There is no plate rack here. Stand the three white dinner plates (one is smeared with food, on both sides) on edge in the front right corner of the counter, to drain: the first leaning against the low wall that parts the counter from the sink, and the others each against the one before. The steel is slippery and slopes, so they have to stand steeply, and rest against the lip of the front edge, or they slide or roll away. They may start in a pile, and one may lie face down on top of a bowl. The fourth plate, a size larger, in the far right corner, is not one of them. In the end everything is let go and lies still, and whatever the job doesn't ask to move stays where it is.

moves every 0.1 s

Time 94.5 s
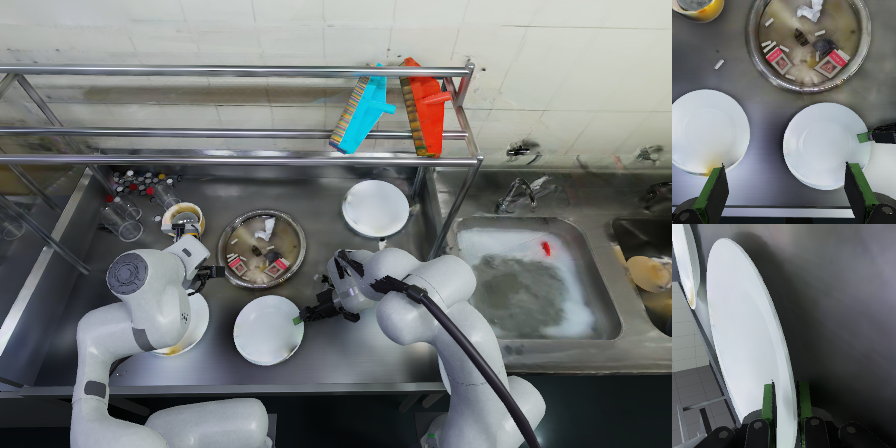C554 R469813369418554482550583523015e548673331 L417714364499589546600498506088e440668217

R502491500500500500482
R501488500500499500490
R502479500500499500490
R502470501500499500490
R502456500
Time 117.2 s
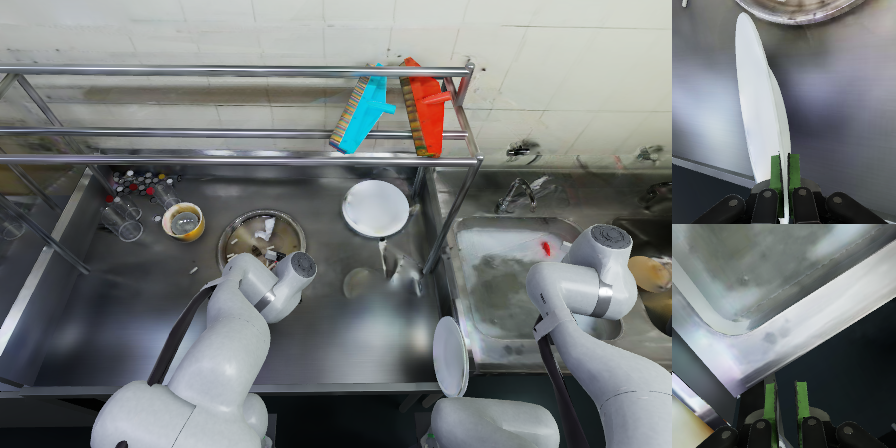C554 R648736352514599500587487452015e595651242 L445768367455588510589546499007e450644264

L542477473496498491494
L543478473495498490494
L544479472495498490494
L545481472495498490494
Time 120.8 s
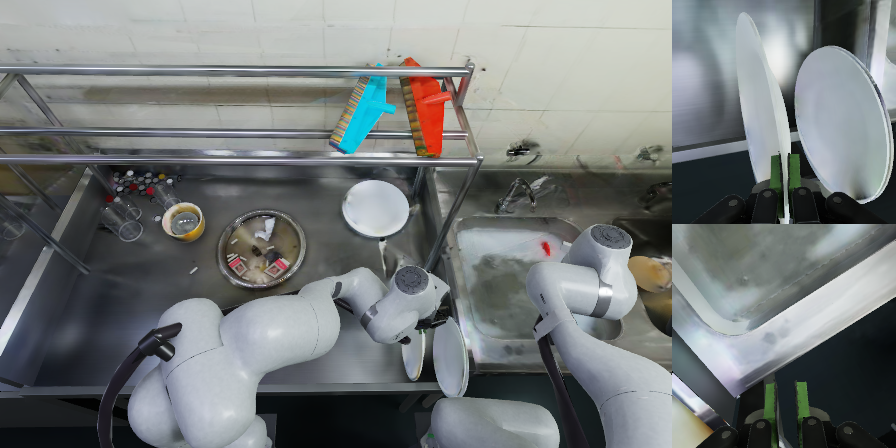C554 R648736352515599500587487453015e595651242 L565757343526597505597474499006e454645290

L526506482494498500494
L523506483495497501495
L522506484495497501494
L521505484495497501495
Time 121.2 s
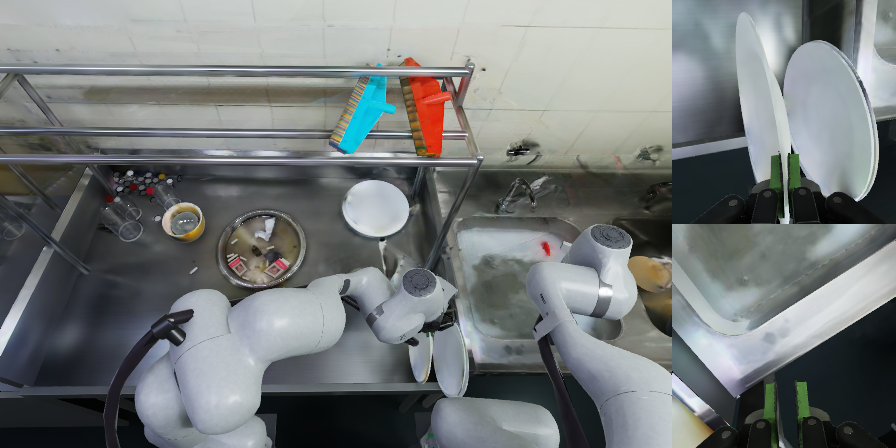C554 R648736352515599500587487452015e595651242 L569758342526596504596474499006e455646294

L519505485495498501494
L517506486496498501494
L517506487496497501495
L516506486496497501494
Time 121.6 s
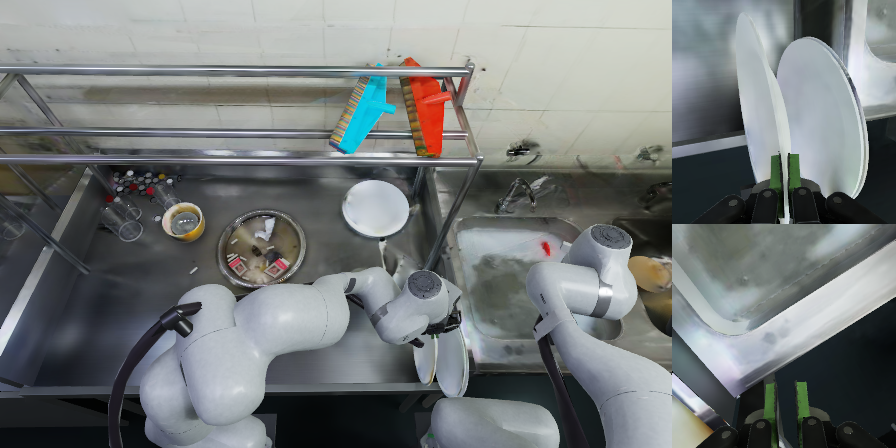C554 R648736352515599500587487452015e595651242 L573759341527596503596473499007e457647297

L514505487496497501495
L511504488496497501495
L508503489496497502494
L507503490496498502494
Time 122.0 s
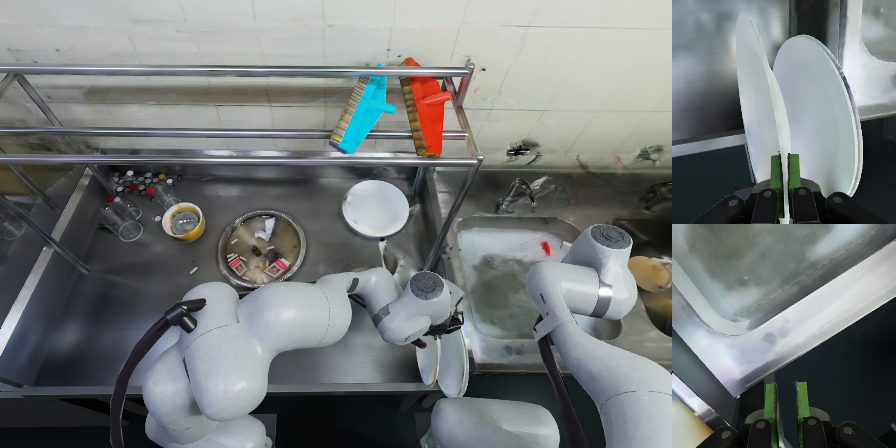C554 R648736352515599500587487452015e595651242 L575759340528596503596472500007e457648299

L506502489496498502494
L506503489496498502495
L505503490497498502494
L503502492497499502494
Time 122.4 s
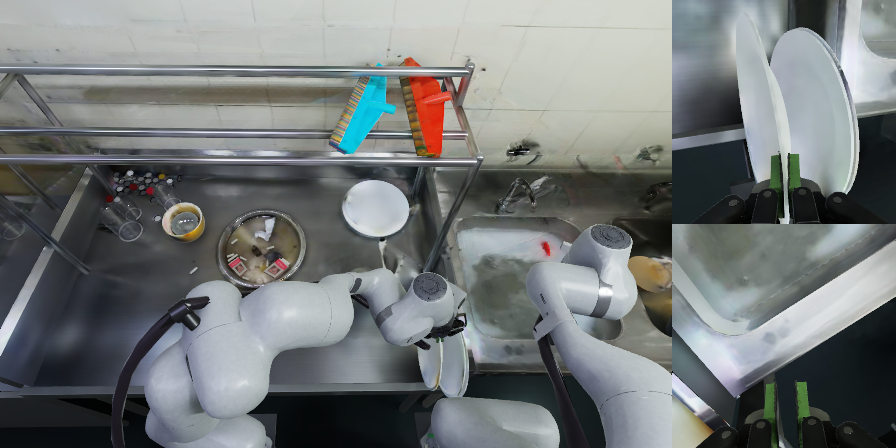C554 R648736352515599500587487452015e595651242 L576760338527596501596473502007e458648300

L501501496
hold
L498499501
L498499501
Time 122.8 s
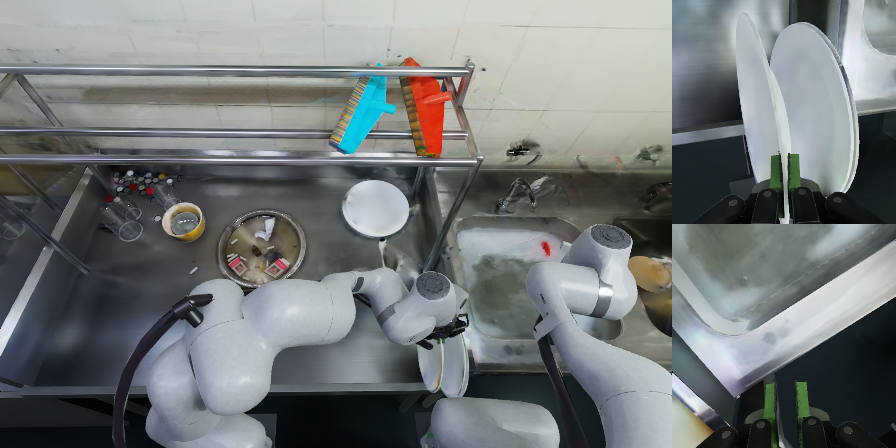C554 R648736352515599500587487452015e595651242 L577760338526596500596474502007e459649301

L498499500
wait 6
L506505499501500499494
L513510498501500498494
L514511498
L520514497500499497494
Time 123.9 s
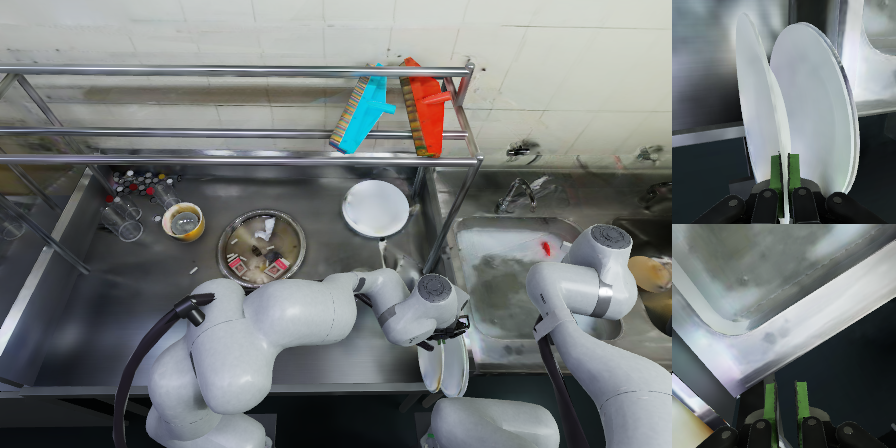C554 R648736352515599500587487452015e595651242 L578761337526596501596474502007e459649301

L522515498499499496494
L524515499499499496494
L522513499499500496494
L520513499499500497494
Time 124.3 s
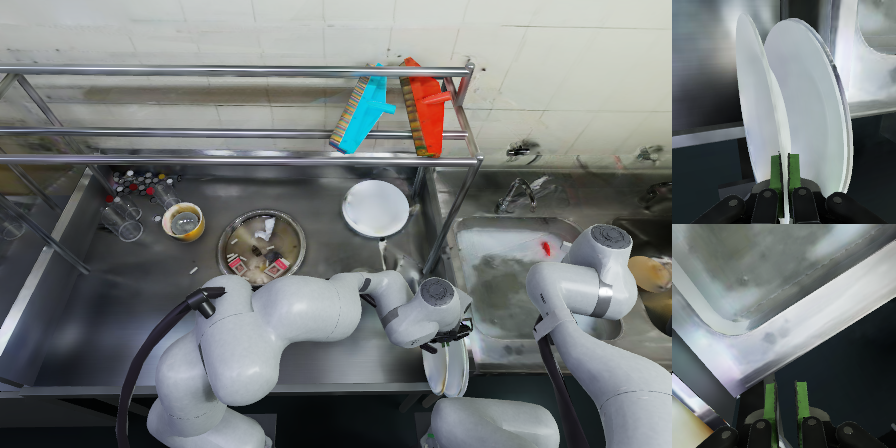C554 R648736352515599500587487452015e595651242 L581763337528596501596472502007e461651304

L518512499500500497494
L517511499
L515509499
L513510498
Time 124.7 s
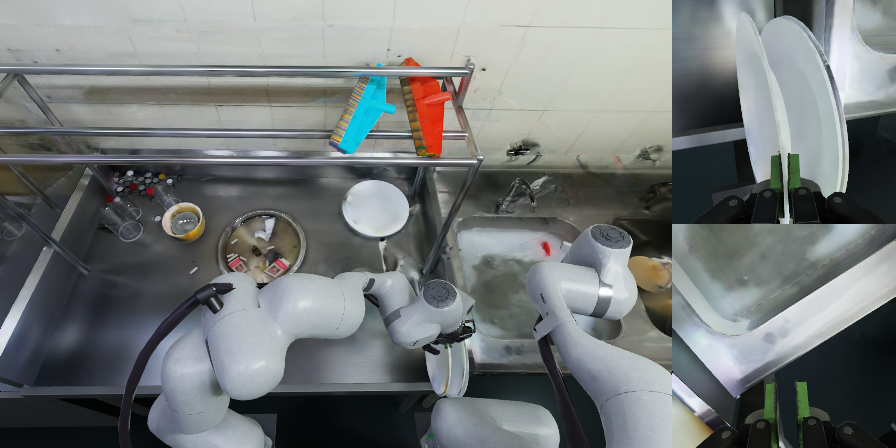C554 R648736352515599500587487452015e595651242 L583766336528596500596472502007e463653306

L512511498
L511509499
L510508499
L510506500
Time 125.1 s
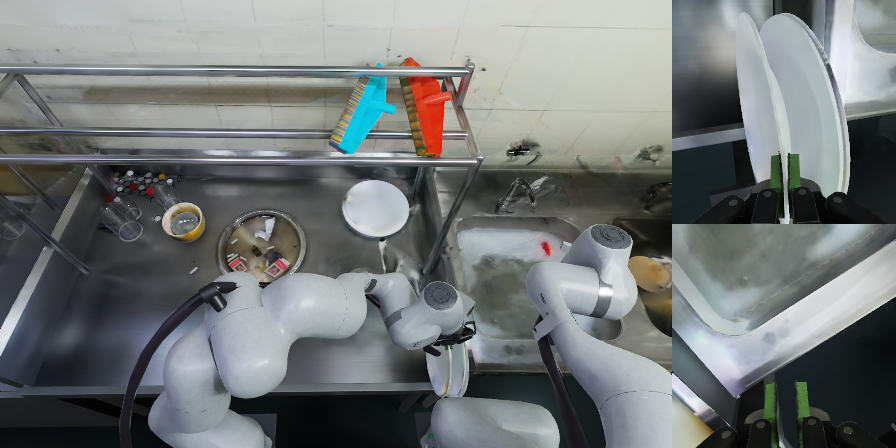C554 R648736352515599500587487452015e595651242 L584767336529596500596471502007e464653307

L509505500
L509504500
L509504500
L508504499
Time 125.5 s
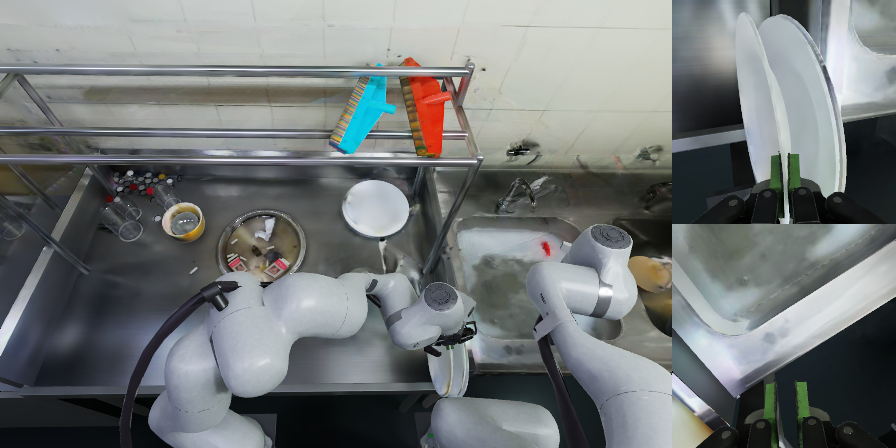C554 R648736352515599500587487452015e595651242 L585768336530596501596470502007e465654308

L505504499
L503502500
hold
L499502500
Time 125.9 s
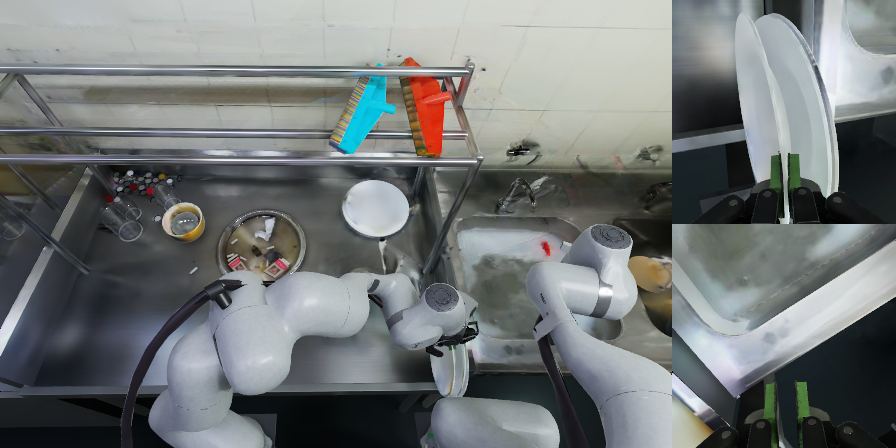C554 R648736352515599500587487452015e595651242 L587768336531595501595469502007e466655308

L498502500
L498502500
L498502500
L498502500
L498502500
L498502500
L498502500
L498502500
L498502500500500500514
L498501500500500500505
L498501500500500500510
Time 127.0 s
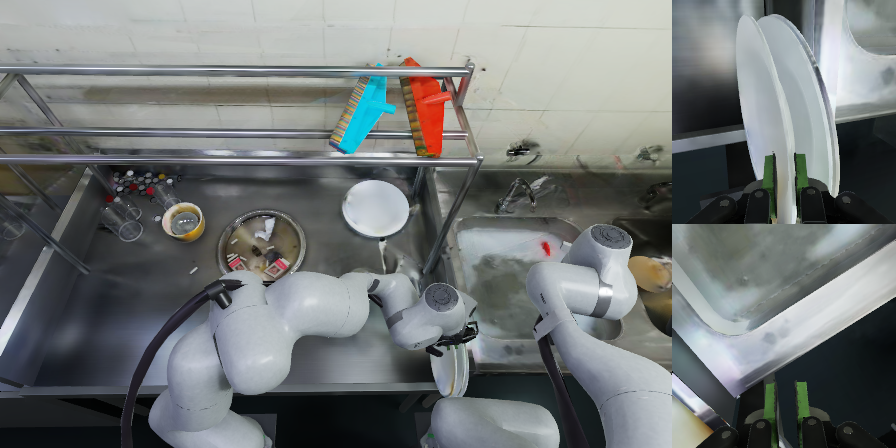C554 R648736352515599500587487452015e595651242 L587768336531595501595469502016e466655309

hold
L498498498
L498495498
L498491498
L497486498
L495480498
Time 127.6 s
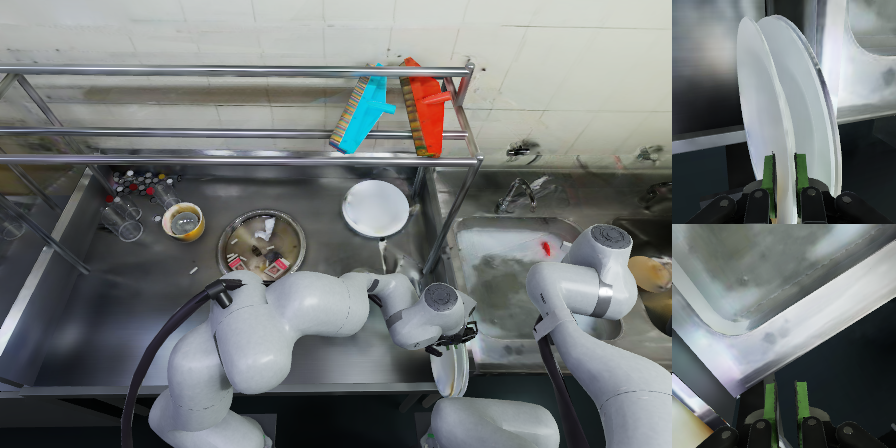C554 R648736352515599500587487452015e595651242 L587768336531595501595469503016e465655309

L494474498
L492465498
L489460498
L486454497
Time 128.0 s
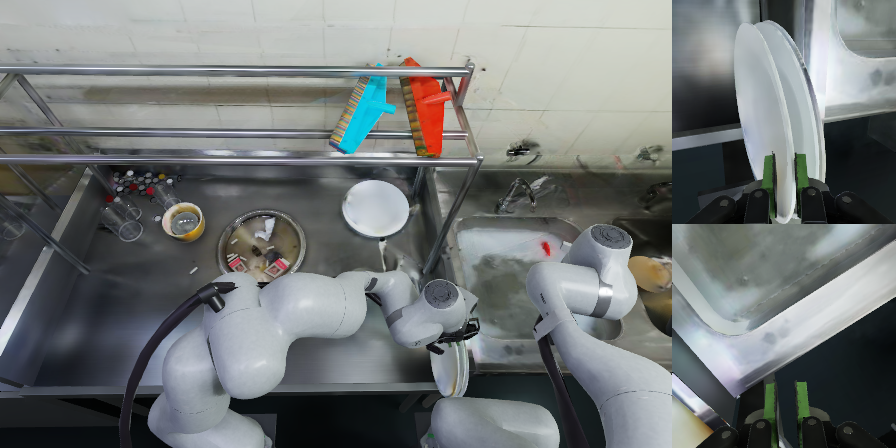C554 R648736352515599500587487452015e595651242 L587762337532595502595468503016e463652306

L484449496
L483447495499501502540
L483446494499501502540
L484447493499502502540
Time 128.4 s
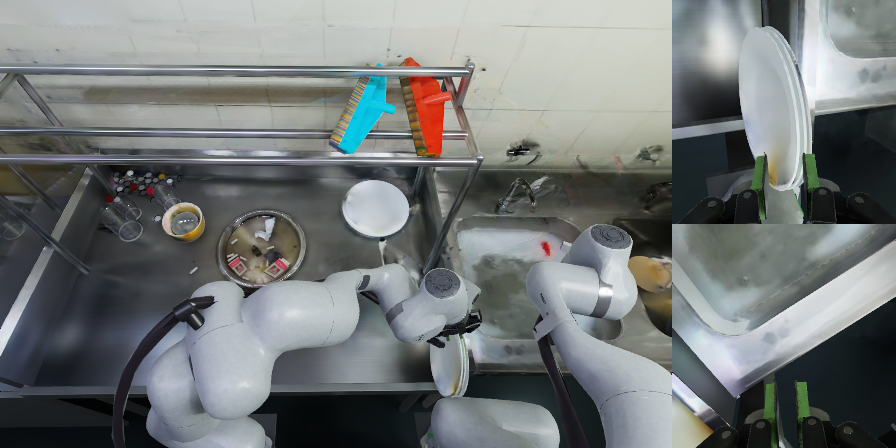C554 R648736352515599500587487452015e595651242 L584751338531595502595468504029e459649299

L485449493498502501540
L488462492498502501540
L491475492498502501536
L494486491498502501524
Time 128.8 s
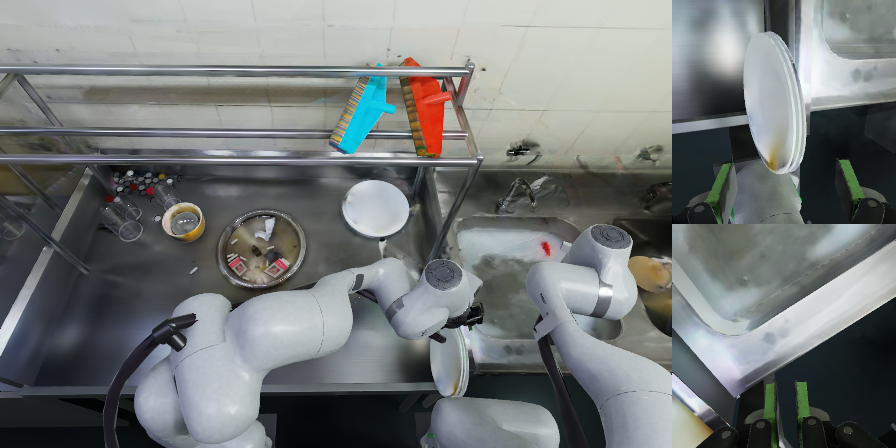C554 R648736352515599500587487452015e595651242 L581740338531595504595469504082e456646292

L496491490497503500512
L497492491496502500500
L497492491496502500500
L497492493497502500500
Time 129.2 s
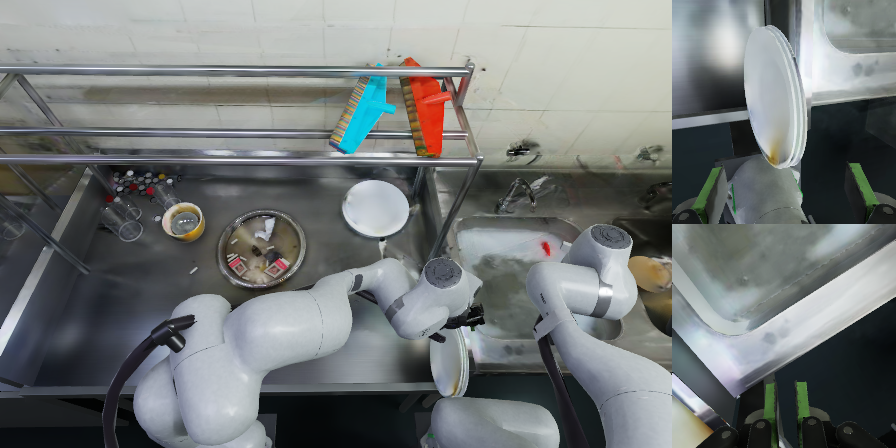C554 R648736352515599500587487452015e595651242 L581740337530595502595470503088e456646291

L498492495
L499494497
L499497499
hold
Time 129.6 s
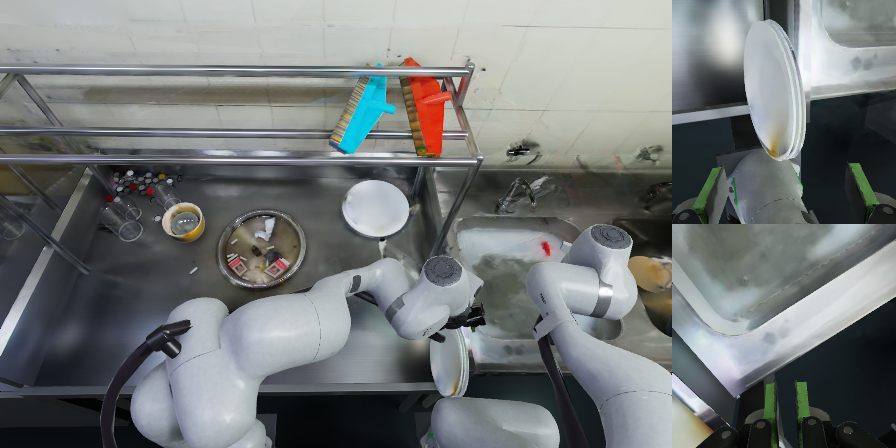C554 R648736352515599500587487452015e595651242 L580738336531595500595469502088e455645290

hold
L500502501
L500502500
L501502500
L501502500
L501502500
L501502500
L501502500
L501502500
L501502500
L501502500
L501502500
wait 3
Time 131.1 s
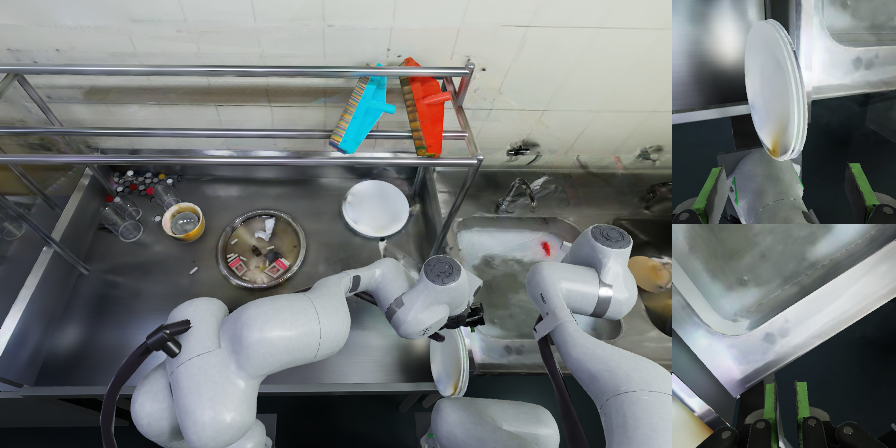C554 R648736352515599500587487452015e595651242 L580738336530595500595470502088e455645290

hold
hold
hold
hold
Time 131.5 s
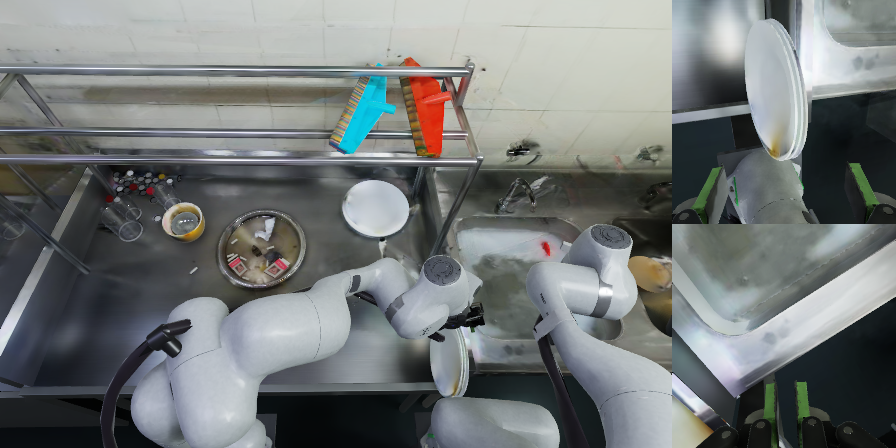C554 R648736352515599500587487452015e595651242 L580739336530595499595470503088e455645290

done
